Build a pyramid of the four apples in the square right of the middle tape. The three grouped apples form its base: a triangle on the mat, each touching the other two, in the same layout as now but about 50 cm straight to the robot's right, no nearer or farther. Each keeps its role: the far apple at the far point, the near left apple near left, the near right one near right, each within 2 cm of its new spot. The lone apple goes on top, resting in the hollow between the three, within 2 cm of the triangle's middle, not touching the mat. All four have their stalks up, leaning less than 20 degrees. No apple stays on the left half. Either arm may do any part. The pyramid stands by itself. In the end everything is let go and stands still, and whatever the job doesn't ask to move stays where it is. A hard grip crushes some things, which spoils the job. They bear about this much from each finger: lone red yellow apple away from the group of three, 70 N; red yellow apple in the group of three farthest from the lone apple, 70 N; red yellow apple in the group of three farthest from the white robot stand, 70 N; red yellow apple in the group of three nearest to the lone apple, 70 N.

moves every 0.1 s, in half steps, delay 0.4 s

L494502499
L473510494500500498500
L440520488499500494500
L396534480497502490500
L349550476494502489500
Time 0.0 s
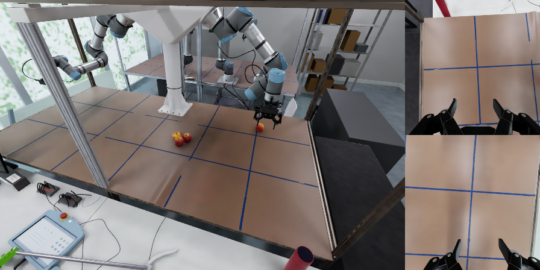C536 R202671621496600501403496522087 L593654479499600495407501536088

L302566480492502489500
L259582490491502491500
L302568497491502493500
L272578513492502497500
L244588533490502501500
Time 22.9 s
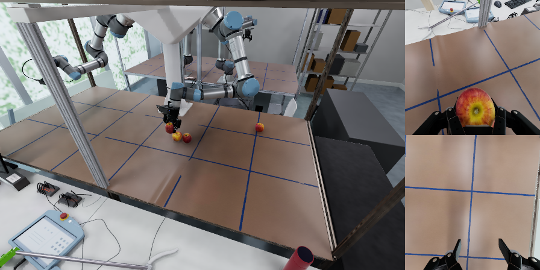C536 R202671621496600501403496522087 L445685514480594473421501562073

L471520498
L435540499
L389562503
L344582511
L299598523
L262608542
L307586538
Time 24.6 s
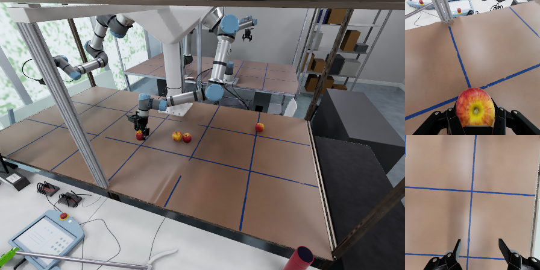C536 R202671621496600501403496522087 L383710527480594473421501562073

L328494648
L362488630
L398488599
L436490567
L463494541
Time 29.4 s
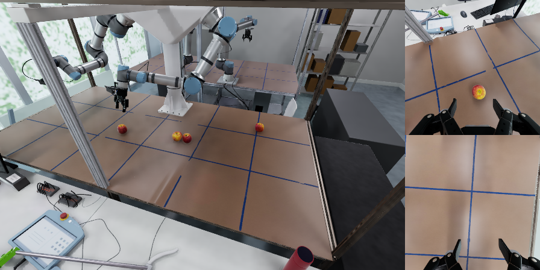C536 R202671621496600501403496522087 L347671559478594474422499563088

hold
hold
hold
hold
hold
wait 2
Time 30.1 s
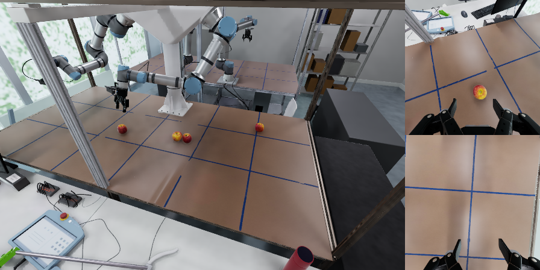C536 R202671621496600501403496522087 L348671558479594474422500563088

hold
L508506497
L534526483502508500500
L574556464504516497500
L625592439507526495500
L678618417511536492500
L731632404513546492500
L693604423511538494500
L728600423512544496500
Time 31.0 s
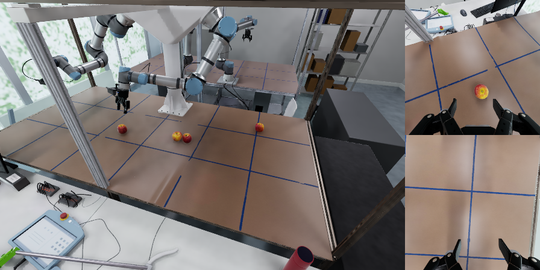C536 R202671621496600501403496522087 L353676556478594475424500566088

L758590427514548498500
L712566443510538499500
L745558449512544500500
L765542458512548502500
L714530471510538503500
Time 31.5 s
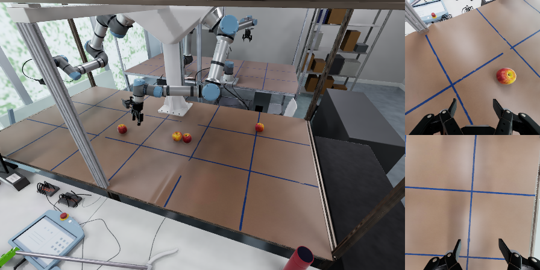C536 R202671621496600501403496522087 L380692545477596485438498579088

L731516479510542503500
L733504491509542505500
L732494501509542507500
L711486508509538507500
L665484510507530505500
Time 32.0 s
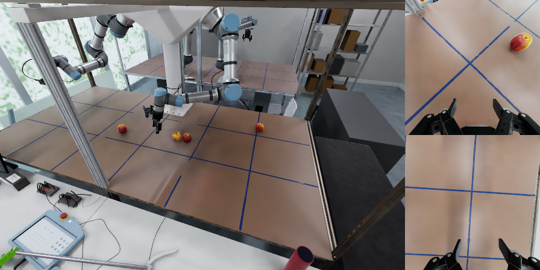C536 R202671621496600501403496522087 L416700537475597497458492590088

L610486509505520503500
L563490506502512502500
L533494504500506502500
L516496502
L508498501
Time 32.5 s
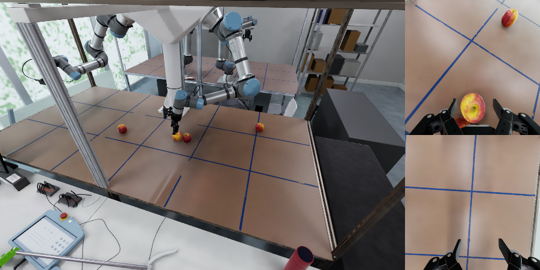C536 R202671621496600501403496522087 L449700537473596507478487597088

L506498499
hold
hold
hold
hold
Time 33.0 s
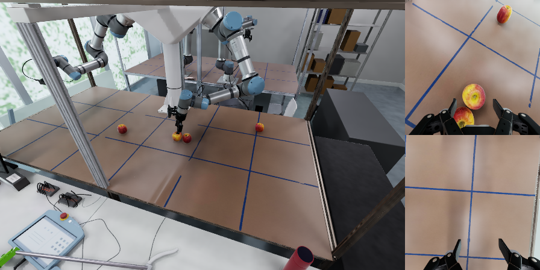C536 R202671621496600501403496522087 L453699538472596508480486597088

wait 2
L498510502
L496522503
L494532503
L495540505
L493544505
L495544507502500498500
L495546507
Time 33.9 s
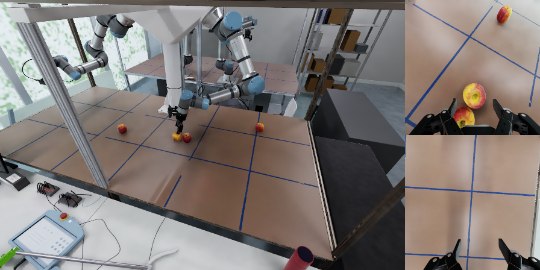C536 R202671621496600501403496522087 L453700537472596508480486597088

L495546507
L495546507
L493546507
L493546507
L493546507
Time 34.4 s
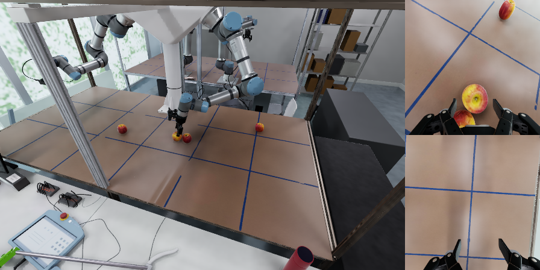C536 R202671621496600501403496522087 L453706538472596508480486597088

L495546507
L495546509
L497542508
L497536508
L497530506
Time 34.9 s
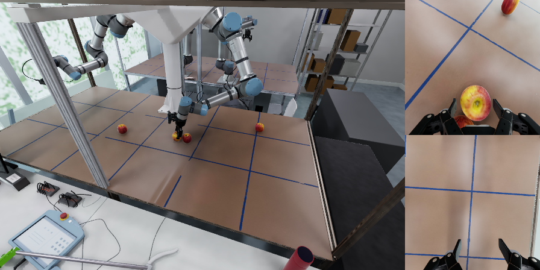C536 R202671621496600501403496522087 L452712538473596508480486597088

L499524504
L499516504
L499512504
L499506504500500500465
L499504504500500500465
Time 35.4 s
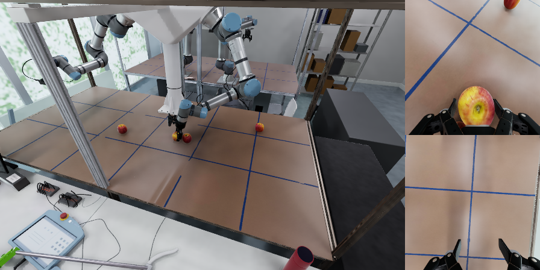C536 R202671621496600501403496522087 L451717539473596508480486597088

L498502502500500500465
hold
L502502500500500500475
L502500500500500500476
L502500500500500500476
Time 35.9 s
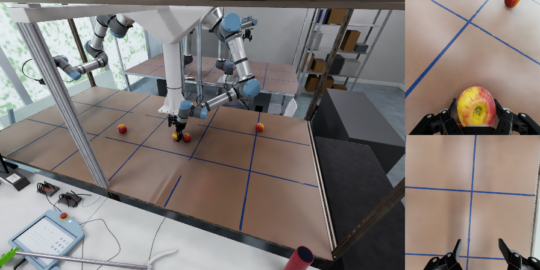C536 R202671621496600501403496522087 L451719540472596509481486597078

L502500500500500500476
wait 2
L502488500
L502476500
L502450500
L498422498
L494394501
L490372501
L483358506
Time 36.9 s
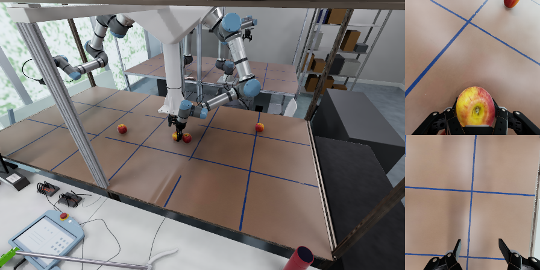C536 R202671621496600501403496522087 L451718540473596509480486597077

L475348509
L465346513
L458346518
L464380515
L473416510
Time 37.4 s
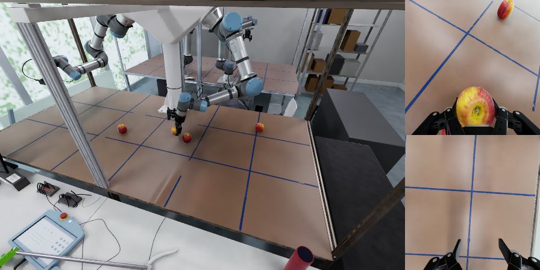C536 R202671621496600501403496522087 L450703540473596509480486597077

L483450506
L490472501
L494484501
L496490501
L496494501
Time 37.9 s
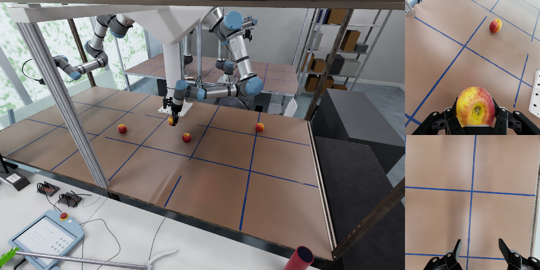C536 R202671621496600501403496522087 L446683542473596509480486597077

L498496500
hold
hold
hold
L494506499
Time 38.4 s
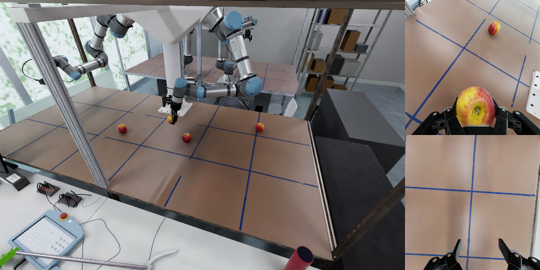C536 R202671621496600501403496522087 L445681542472596509480486597077

L479516497500494498490
L455532494501486496490
L425554494501474494490
L393572498501464492490
L359588505501454490490
L330598513501446490490
L304604527499440490490
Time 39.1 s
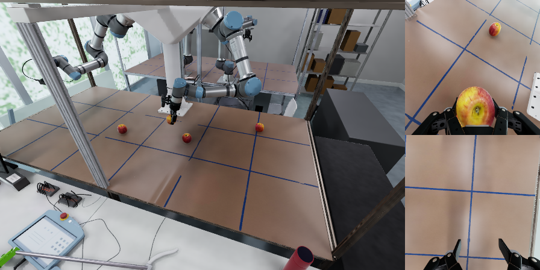C536 R202671621496600501403496522087 L443682542473596508478486597077

L284604543499434492490
L268602562497430492490
L318576555497444494490
L312568572497442496490
L306558587496440499490
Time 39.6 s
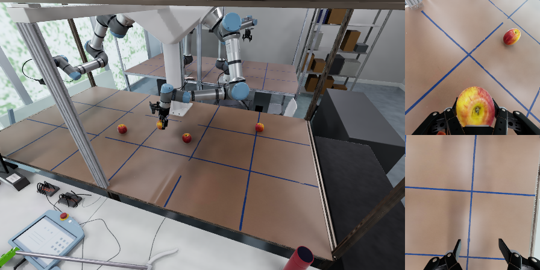C536 R202671621496600501403496522087 L421695542476597502455487589077

L290552607496436501490
L281544627494432503490
L330530604496446503490
L338518613497448505490
L346508616497450506490
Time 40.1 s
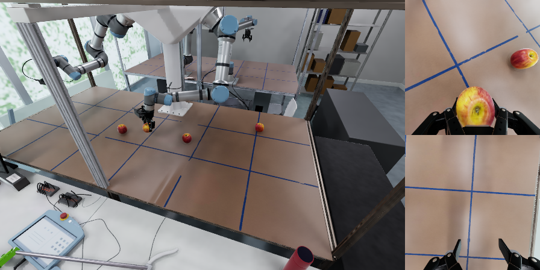C536 R202671621496600501403496522087 L391707551479598493429490570077

L347500624497448506490
L353494625495450509490
L371488618495456509490
L395486601497464508490
L424488577497474506490
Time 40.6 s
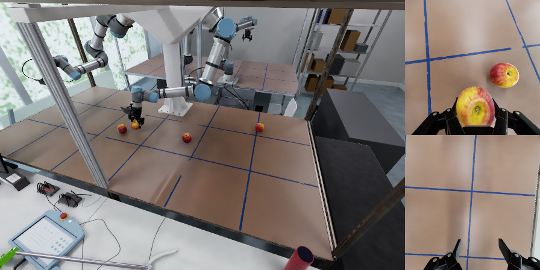C536 R202671621496600501403496522087 L362711569481597484411490544077

L453492553499482504490
L472496532498490502490
L487498520
L493500511
L497502508
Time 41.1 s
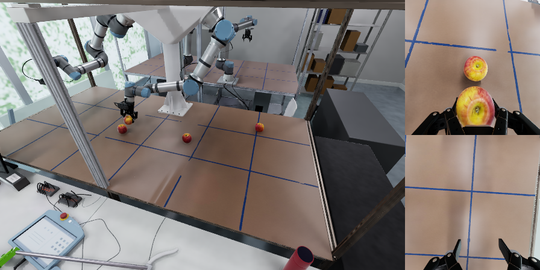C536 R202671621496600501403496522087 L345709583481596479404487526077

L499502506
L501504504
L501502504
hold
hold
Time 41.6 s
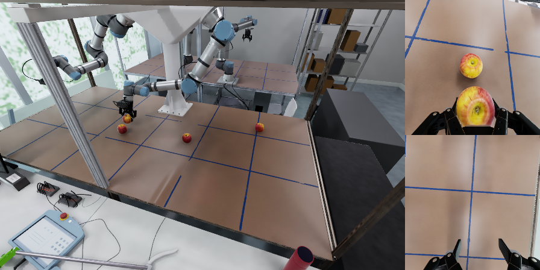C536 R202671621496600501403496522087 L343709585481596478404486524077

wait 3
L491504495
L483510490
L476514487
L469516482
L469518478
L467518478
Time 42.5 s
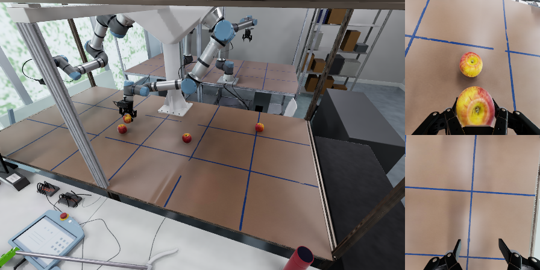C536 R202671621496600501403496522087 L343709586481596478404486524077

L467518478
L467518478502498500490
L468518476
L470520474
L476518473
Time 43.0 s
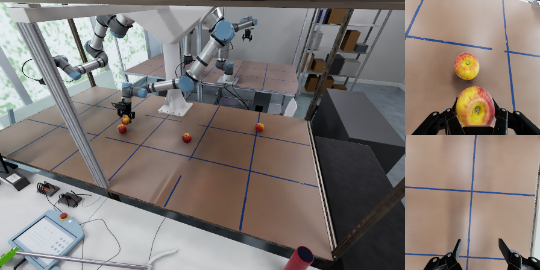C536 R202671621496600501403496522087 L339712584481596478404487524077

L484518472
L490514473
L497512474
L499510480
L500508484
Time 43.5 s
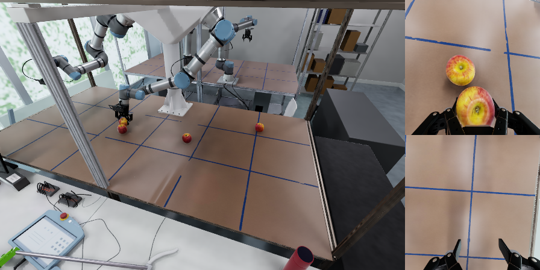C536 R202671621496600501403496522087 L334715581482596479404487523077

L500508488
L503506490
L501504492500500500514
L501500492500500500511
L501500492500500500511
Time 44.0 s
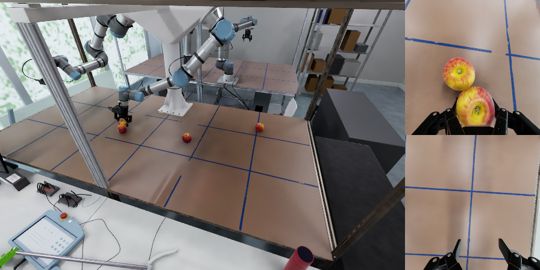C536 R202671621496600501403496522087 L334717579481596479404486523077

L501498492500500500511
L503486492500500500511
L503474495
L508448497
L514428496
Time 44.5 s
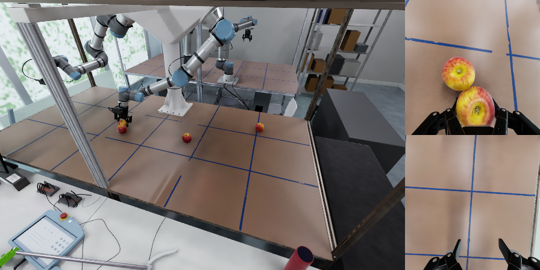C536 R202671621496600501403496522087 L334717578481596479404486523088

L520400497
L524378495
L527362494
L531354494
L535350491
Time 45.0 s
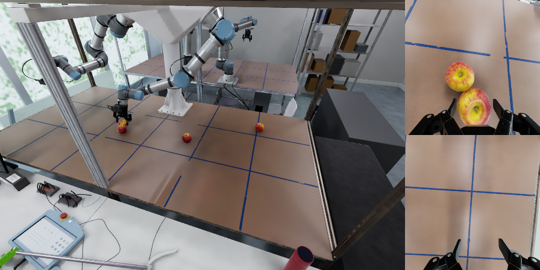C536 R202671621496600501403496522087 L334712577481596479404486523088

L537348491
L541348488
L543348488
L535386489
L525424493
